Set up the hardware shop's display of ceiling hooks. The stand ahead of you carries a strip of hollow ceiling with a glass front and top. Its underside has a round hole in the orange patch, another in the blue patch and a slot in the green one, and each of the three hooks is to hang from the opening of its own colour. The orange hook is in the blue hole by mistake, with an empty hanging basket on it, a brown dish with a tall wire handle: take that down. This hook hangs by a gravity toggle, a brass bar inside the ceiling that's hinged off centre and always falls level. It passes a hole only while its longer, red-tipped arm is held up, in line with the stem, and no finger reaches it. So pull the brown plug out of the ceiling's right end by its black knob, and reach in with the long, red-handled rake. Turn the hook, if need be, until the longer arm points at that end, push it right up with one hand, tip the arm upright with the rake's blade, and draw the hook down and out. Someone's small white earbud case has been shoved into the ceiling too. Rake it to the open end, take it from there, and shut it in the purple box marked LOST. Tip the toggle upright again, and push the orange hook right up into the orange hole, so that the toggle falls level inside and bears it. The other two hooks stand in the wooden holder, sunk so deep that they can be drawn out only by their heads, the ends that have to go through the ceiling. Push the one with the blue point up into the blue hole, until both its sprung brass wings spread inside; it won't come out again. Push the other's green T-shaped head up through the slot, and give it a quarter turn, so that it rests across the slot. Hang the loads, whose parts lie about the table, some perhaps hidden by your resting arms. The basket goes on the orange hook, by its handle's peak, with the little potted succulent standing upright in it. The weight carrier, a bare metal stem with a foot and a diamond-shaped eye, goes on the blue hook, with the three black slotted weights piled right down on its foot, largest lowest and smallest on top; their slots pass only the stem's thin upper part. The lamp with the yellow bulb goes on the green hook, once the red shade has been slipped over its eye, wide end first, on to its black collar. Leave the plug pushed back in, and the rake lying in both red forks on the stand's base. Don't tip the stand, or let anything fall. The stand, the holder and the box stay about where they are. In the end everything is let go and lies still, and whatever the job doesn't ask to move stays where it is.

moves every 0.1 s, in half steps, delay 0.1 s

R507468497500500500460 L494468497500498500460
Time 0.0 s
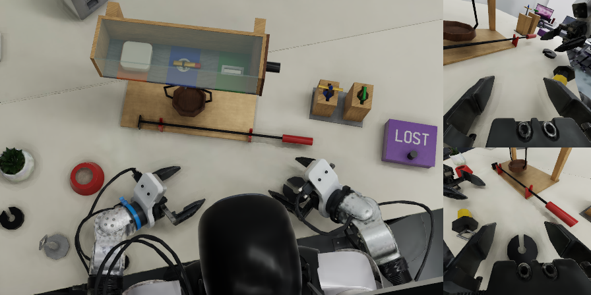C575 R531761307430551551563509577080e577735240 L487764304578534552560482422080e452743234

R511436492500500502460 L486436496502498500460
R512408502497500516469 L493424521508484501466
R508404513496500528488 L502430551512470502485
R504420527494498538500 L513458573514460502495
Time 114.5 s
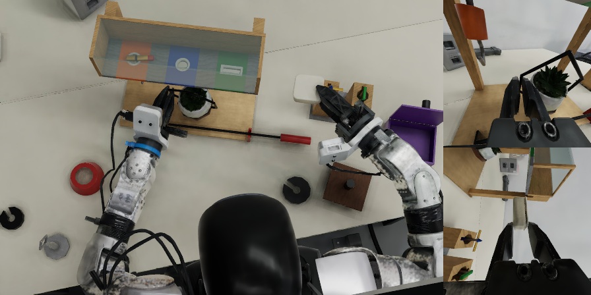C575 R544724335437516576483402506020e586727260 L476747347528510595596496472004e450740260

R549508488501502484490 L461488490499486496497
R559516483501504480490 L449490488496480499497
R576528480499506471490 L436492484492476501497
R551512488501504482490 L455490489496484499497
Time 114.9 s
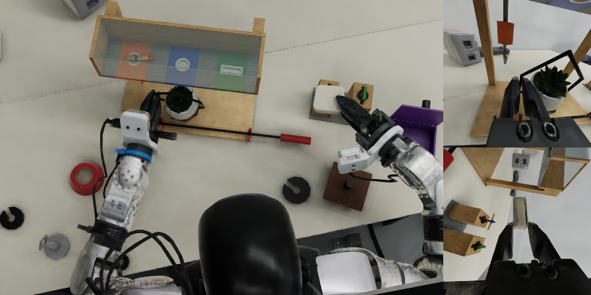C575 R554729332441525576471405509020e588723256 L469745345519512597598495481004e447740256

R550512490499504482490 L459496491494484501497
R559518485499504480490 L455504493489482504497
R576528482497506471490 L445508491485478508497
R553516488499504482490 L461506494489484504497
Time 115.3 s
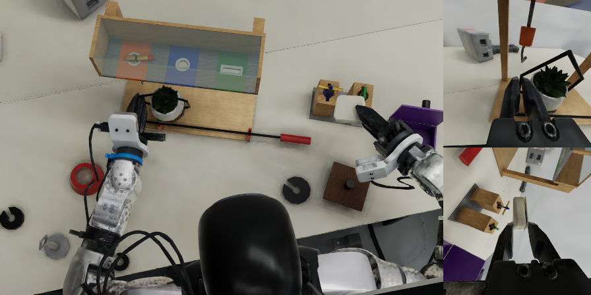C575 R564733329446535577459410512020e590720253 L462745343509517598600497491004e445738254

R552516490499504480490 L466506495491486505497
R561522487498504477490 L464506494491486505497
R577532484495504471490 L459506493489484506497
R579534484495504471490 L470502495493488503497
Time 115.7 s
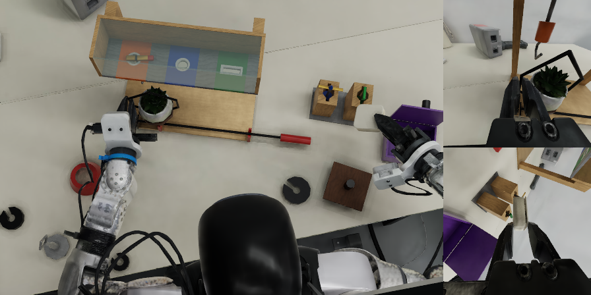C575 R573738327453543577447417514020e590718252 L457746342501523597600500499004e444737253

R573534487494506473490 L482502497496494501497
R565530488494506475490 L490498498
R554524490495504479490 L492498499
R535512496498502488490 L492498499
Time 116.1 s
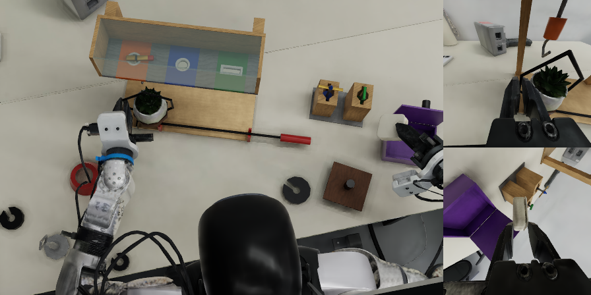C575 R585744325463553576435427519020e591716252 L455747342498526597600501502004e443736253

R529510497498502489490 L492498501
R525508498497502491490 L492498501
R525508498498502489490 L492498501
R521508497499502492490 L490498500
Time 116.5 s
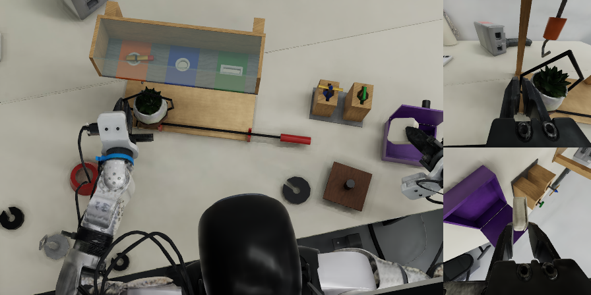C575 R590746324467557576430432521020e591715253 L455747342498526597600501502004e443736253

R518506499499500494490 L490498500
R521506497499502494490 L492496501
R521508497497502493490 L492496499
R518506499499502494490 L494496499
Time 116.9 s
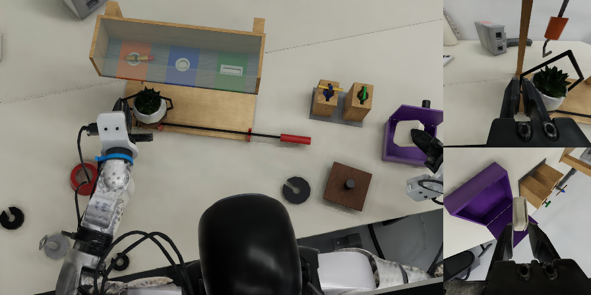C575 R593748323470559575427435522020e591714253 L454747342497526597600501503004e443736253

R514506498 L494496499
R508500501 L496498499
R504496503 L494498499
R504498501 L494498499
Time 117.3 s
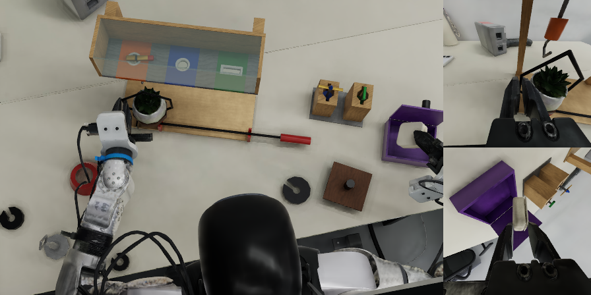C575 R594749323471560575426437523020e591714253 L454747342497526597600501503004e443736253

R504496503 L494498499
R504496503 L494498499
R504496503 L494498499
R502496502 L496498499
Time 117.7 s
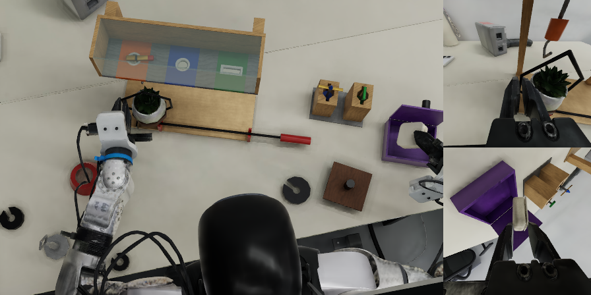C575 R594749323472560575426437523020e591714254 L454747342497526597600501503004e443736253

R502496502
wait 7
R500516502 L498502510498500502497
R499532504500498500490 L497502522493500503497
R499546504 L498504528493500503497
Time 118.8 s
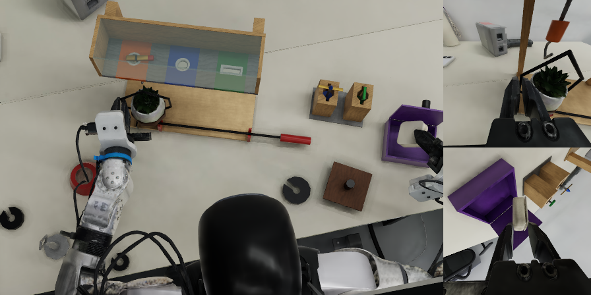C575 R594749324471559575426436522020e591714254 L453746343496526597600502503004e443736254

R502552500 L500508526494500501497
R500546498 L502510525
R500536498 L502508525
R501530496 L502510523
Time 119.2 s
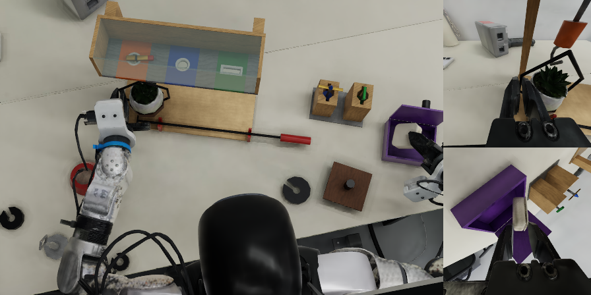C575 R594756325471559575426436522020e591717255 L453747347496528596600502504004e444735259

R500528498 L501512520
R500520498 L503512517
R500514498 L504512515
R500508498 L504508513
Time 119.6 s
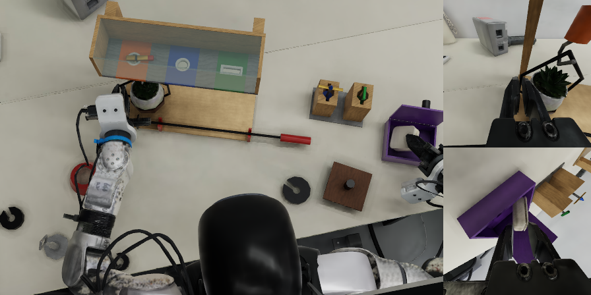C575 R594759324471559575426436522020e590718256 L453749350495530595600501504004e445736261

R500506498 L504508511
R498504500 L505510509
R498504500 L505508507
R498504500 L505502505
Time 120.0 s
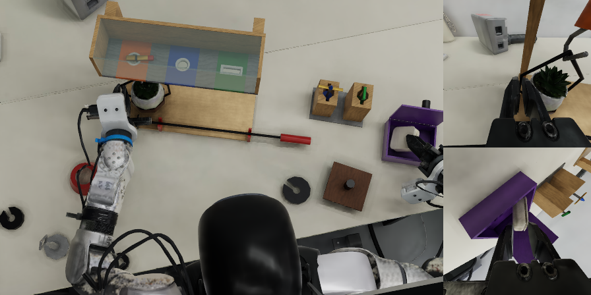C575 R594760324471559575426436522020e590718256 L452752351495530595600501505004e446737262

R498504500 L505500505
R498504500 L508500503
R498504498 L508500503
R500504498 L508500503
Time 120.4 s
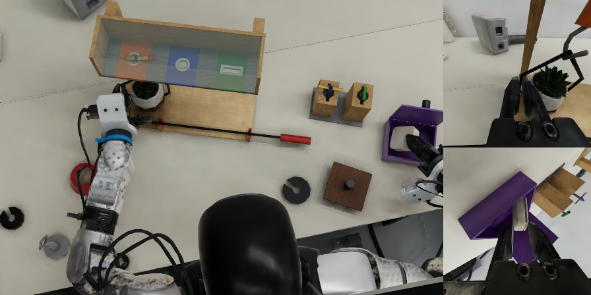C575 R594760324471559575426436522020e590718256 L452752351495529596600501505004e447737262

L508500503
L506500503
L506500503
L506500503
L506500503
L506500503
L506500503
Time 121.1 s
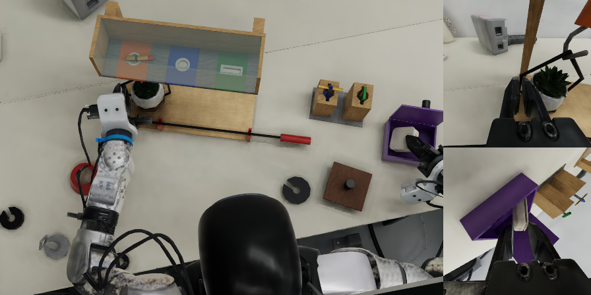C575 R594760324471560575426437522020e590719256 L453752351495529596600502504004e447737262

hold
hold
hold
hold
R500500500500498500524 L502500500500502500515
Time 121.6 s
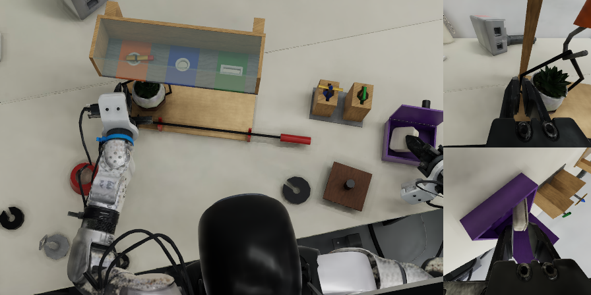C575 R594760324471560575426437522020e590719256 L453752352496528596600502504004e447737263

R500500500500498500524 L500500500500502500515
R500500500500500498519 L500500500500500500511
hold
R504492488 L497494479
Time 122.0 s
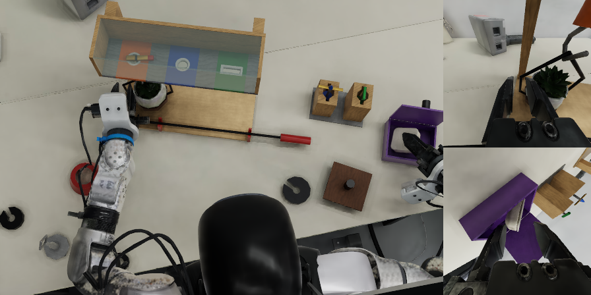C575 R594760324471560575426437521043e590718256 L453752352497529596600502503018e447737262

R509484479 L501488458
R510464473 L501482443
R508446475 L503478444
R502456486 L501482466
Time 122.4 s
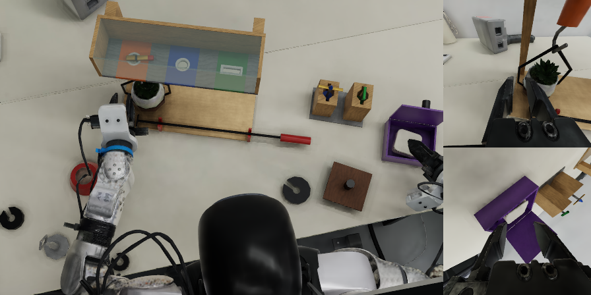C575 R596758320472561574425438523043e591716253 L453751345496529596600504503018e444737257

R499456492503502509500 L502488486
R501460492500506510500 L499496496
R504460486498508512500 L496502497
R503470492501508508500 L496502497
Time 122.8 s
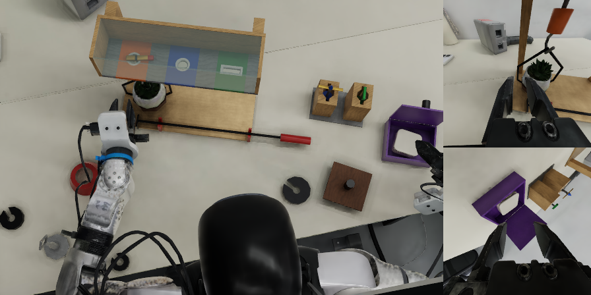C575 R597751318471560575427436524043e591713250 L454748342497528596600503502018e443736254

R501482496497516518500 L494504497
R498494500494526525500 L494504497
R496498499492532535500 L494504497
R498498502492532537500 L494504497
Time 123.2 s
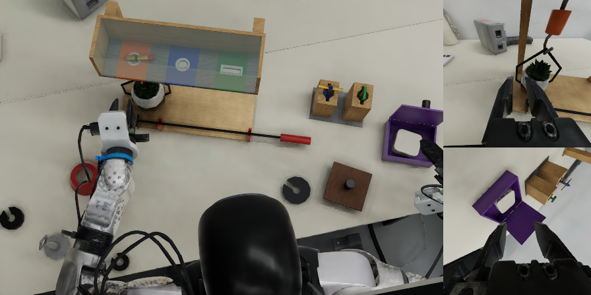C575 R597749317473559576437430533043e591712249 L454748342497528596600503502018e443736254

R498496502492532537500 L494504497
R498500500492534537500 L496504497
R496500499492534537500 L496504497
R494500499492532537500
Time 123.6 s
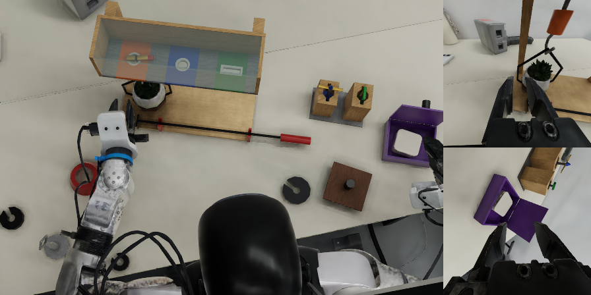C575 R597749317476558578460421547043e591715247 L454748342497528596600502503018e443736254

R494498501492532537500
R494500499492534537500
R494500499492532537500
R496500499490532537500
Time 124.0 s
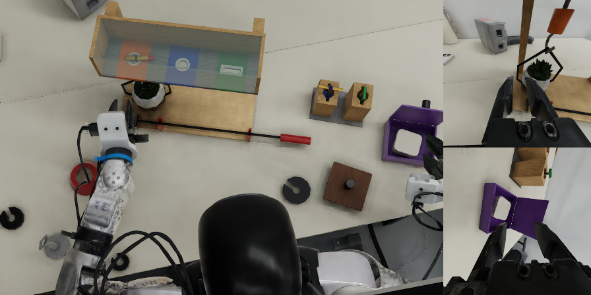C575 R596749318480557579486418556043e589716244 L454749342497528596600502503018e443736253

R496500499490532537500
R494502497490534537500
R494502497490534537500
R496502497490532537500
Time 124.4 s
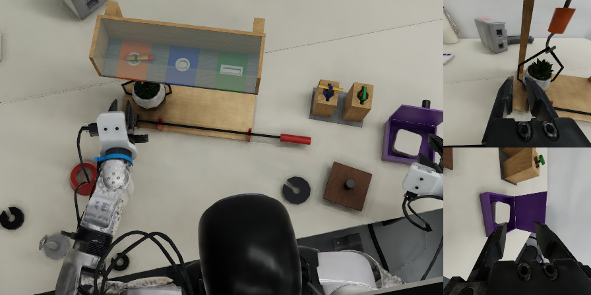C575 R596749318484558580514421560043e588718241 L454749342496528596600502503018e443736253

R496502497490532537500
R496502497490532537500
R494502497490532537500
R497502495490532537500
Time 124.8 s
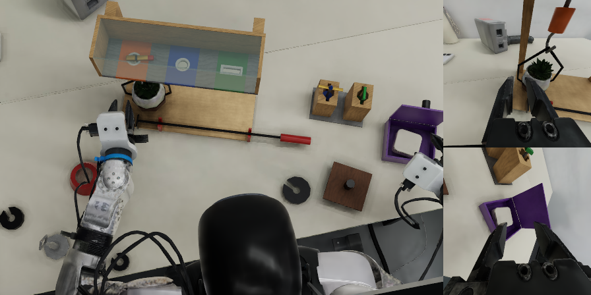C575 R596749319486559580541430558043e587719239 L454749342496528596600502503018e443736253

R497502495490534537500
R497500495490532535500e501494494
R496500497490532535500e500494498
R496500497490532535500
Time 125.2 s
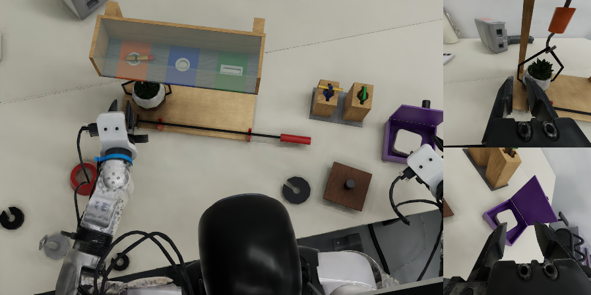C575 R595750319489561579565444552043e587719239 L454749342496528596600502503018e443736253

R496500497490534535500
R496500497490532535500
R496500497490532535500
R496500497490532535500
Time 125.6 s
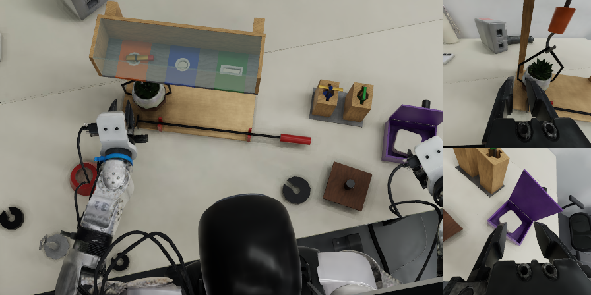C575 R595750319492564577583462540043e587719239 L454749342496528596600502503018e443736253

R494500497490532535500
R495502495490532535500
R497502495490532535500
R497502495490532535500
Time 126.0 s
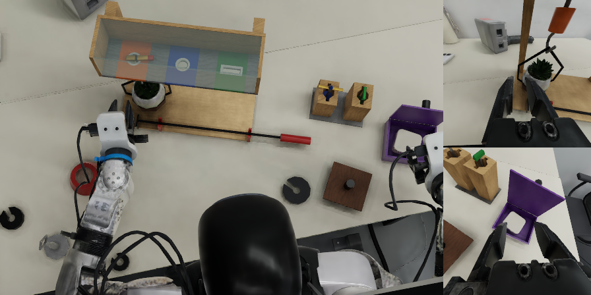C575 R595750320493566575595482524043e587721242 L454749342496528596600502503018e443736253

R497502495491528531500
R497504493491526529500
R499504494495516517500
R499502494496508510500
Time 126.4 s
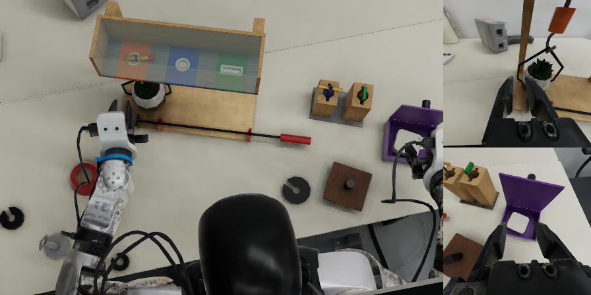C575 R595750320494568573600500509043e587724245 L454749342496528596600502503018e443736253

R501500496
hold
hold
hold
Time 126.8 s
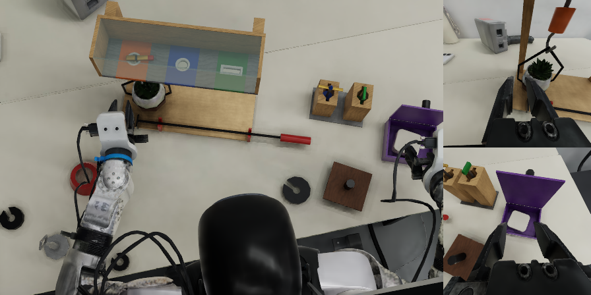C575 R595751319494569572600502507043e587724246 L454749342496528596600502503018e443736253

R502470514502500500514
R505442529502500500514
R511430556500502500509
R517440572
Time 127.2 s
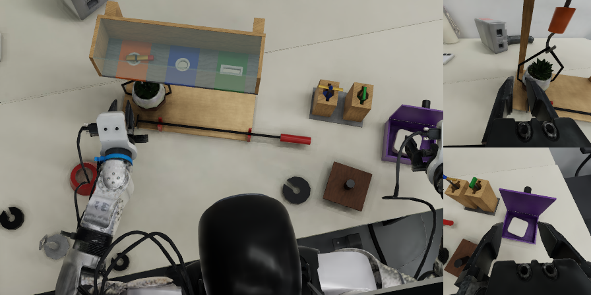C575 R595744323494568573600501508056e588722250 L454749342496528596600502503018e443736253

R518474576495504503500
R519508572493504503500
R516522553494502501500
R512534512
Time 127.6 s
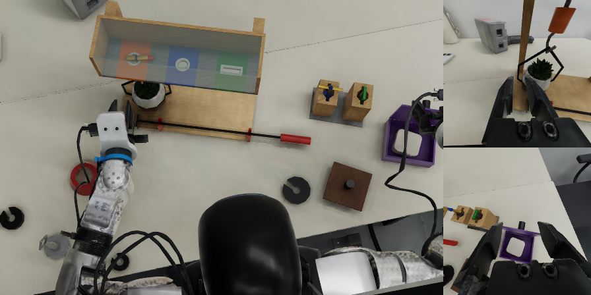C575 R597737337493568573600503507057e590716263 L454749342496528596600502503018e443736253

R503544478
R493530454
R489514442
R487506441
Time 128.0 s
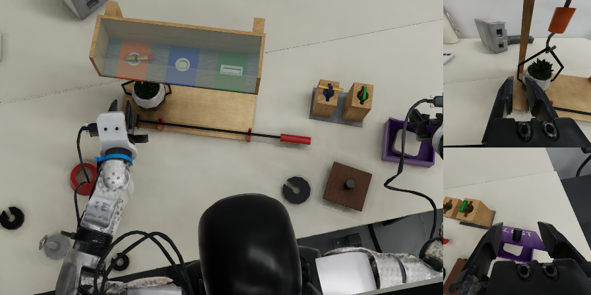C575 R598745333494571570600503505057e590718260 L454749342496528596600502503018e443736253

R482504448506498501500
R485522457506498501500
R488536464
R495526481505498497500
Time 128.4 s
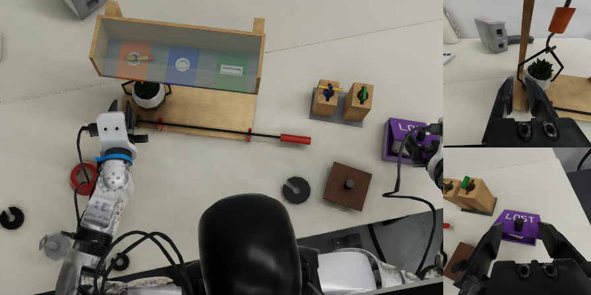C575 R596749323494570571600504505057e588722250 L454749342496528596600502503018e443736253

R496526485503498496500
R494530485
R495536481
R496522489
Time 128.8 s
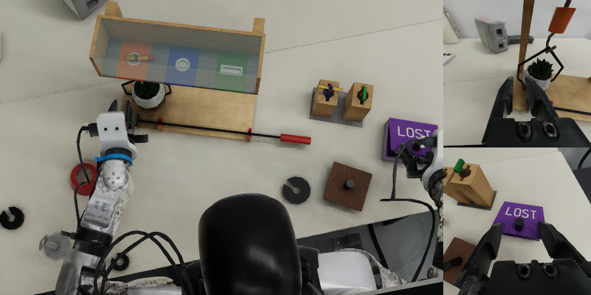C575 R595754320494569572600504505057e586725245 L454749342496528596600502503018e443736253

R497518493
R497520491
R497522491
R499516494
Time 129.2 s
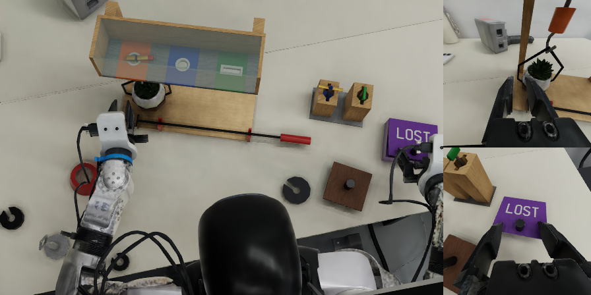C575 R595757319494569572600503505057e585726244 L454749342496528596600502503018e443736253

R499516494
R499518494
R499522492
R499520494
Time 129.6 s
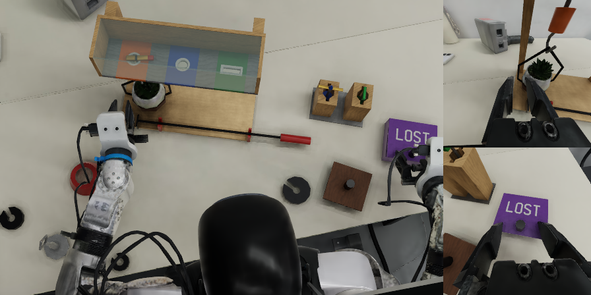C575 R594759318494569573600503505057e584727243 L454749342496528596600502503018e443736253

R499514494
R501510496
R499508494
R499508494
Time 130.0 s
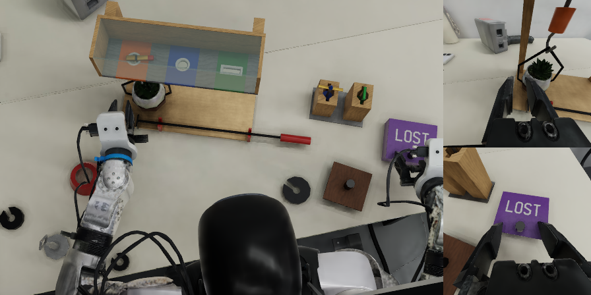C575 R594761318494568573600503506057e584728243 L454749342496528596600502503018e443736253

R499510492
R499508494
R499508494
R499508492
R499510492
R499508494
R499508494
R499508494
R499510492
R499514492
R499516494
R499516492
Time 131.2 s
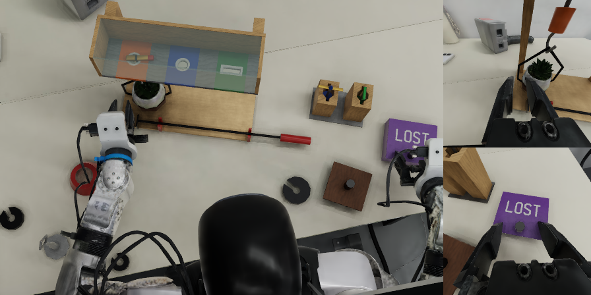C575 R594761319494567574600502506057e584728243 L454749342496528596600502503018e443736253

R499516492
R498516489
R498516489
R498516489
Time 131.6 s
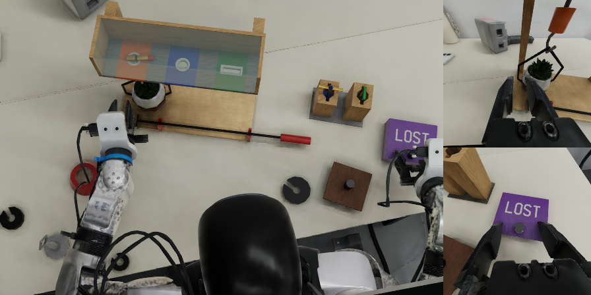C575 R595761319494567574600501506057e584728243 L454749342496528596600502503018e443736253

R498516489
R498516489
R498516489
R498516489
R498514489
R498514489
R498512489
R498514489
R498514489
R498514489
R499488482
R498464473
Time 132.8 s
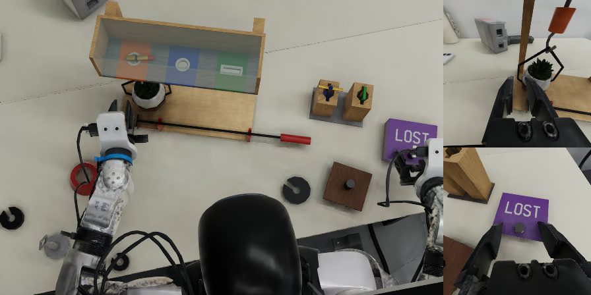C575 R595761319495567574600501506057e584728242 L454749342496528596600502503018e443736253

R484442483504504501500
R468424509520504499500
R448436532531508497500
R438454545535510497500
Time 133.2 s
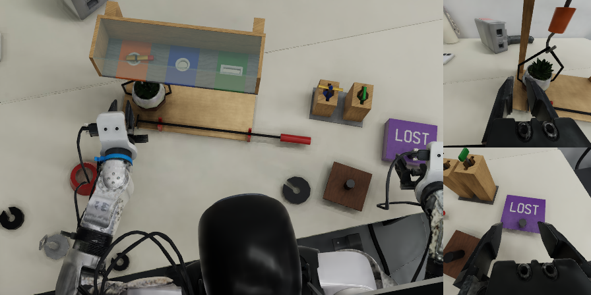C575 R592754316497566575600502502057e583728240 L454749342496528596600502503018e443736253

R447470538527508496500
R445476540527506496500
R440474545529508497500
R447478540527506496500
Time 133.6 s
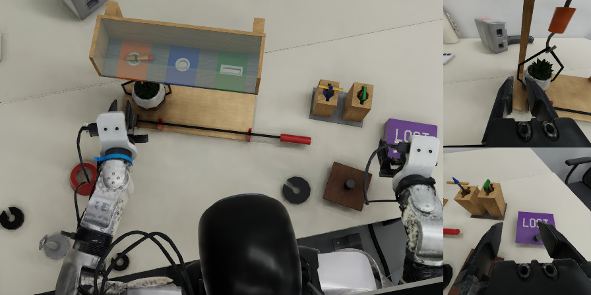C575 R583749323503553585600501496057e577735242 L454749342496528596600502503018e443736253

R454478535525506494500
R456480532523506494500
R454478533525506498500
R461476528521504495500
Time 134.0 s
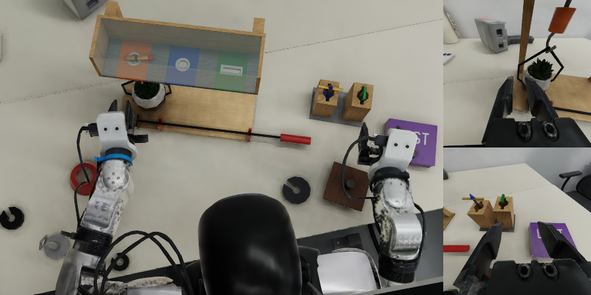C575 R576748328508542590600501490057e571741245 L454749342496528596600502503018e443736253

R473482520515502496500
R475482516514500498500
R475482516514500498500
R475482516514500500500
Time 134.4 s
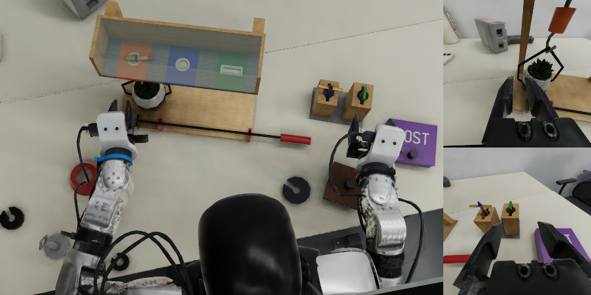C575 R572746331512536593599500488057e568744247 L454749342496528596600502503018e443736253

R477484515512502498500
R480486513510502500500
R477486515512500500500e497502508
R480486513510500500500
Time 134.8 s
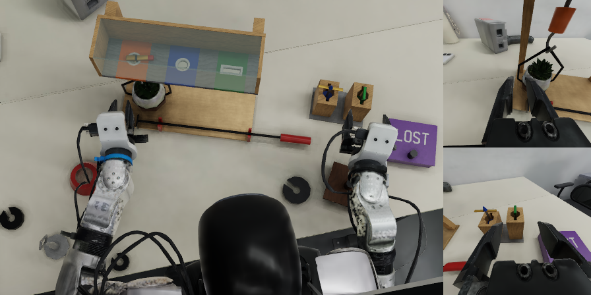C575 R570745333514531594599500485057e566745248 L454749342496528596600502503018e443736253

R482488509508498499500
R487488506506498499500
R489488504506498501500
R491488505506498501500
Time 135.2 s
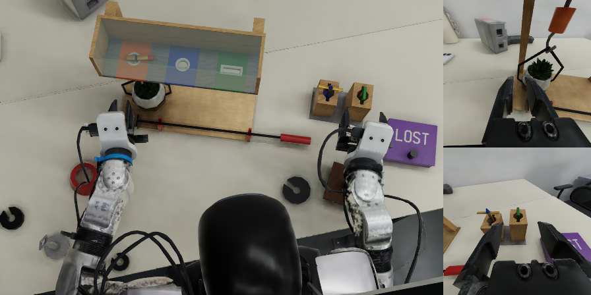C575 R568745334515529594599500485057e566745248 L454749342496528596600502503018e443736253

R491488505506498501500
R489488504506498501500
R489488502506498501500
R489488502506498501500
R489486502506498501500
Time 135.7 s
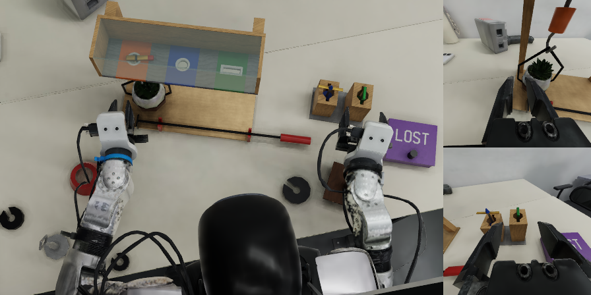C575 R568745334515529594599500484057e566745248 L454749342496528596600502503018e443736253

R489488502
R489488502
R489488504504496501500
R489488504504496501500
R489488502504496501500
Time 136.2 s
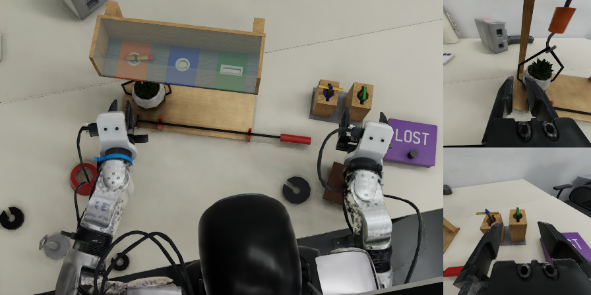C575 R568745334515529594599500484057e566745248 L454749342496528596600502503018e443736253

R489488502506498501500
R489486502506498501500
R489488502506496501500
R489488502506496501500
R489486502506496501500
R491488503
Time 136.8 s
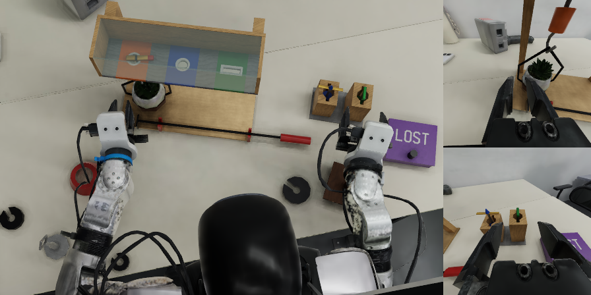C575 R569745334515529595599500484057e566745248 L454749342496528596600502503018e443736253

R491490503
R491490503
R491490503
R491488503
R491488503
R491488503
R491488503
R491488503
R491490503
R492492501
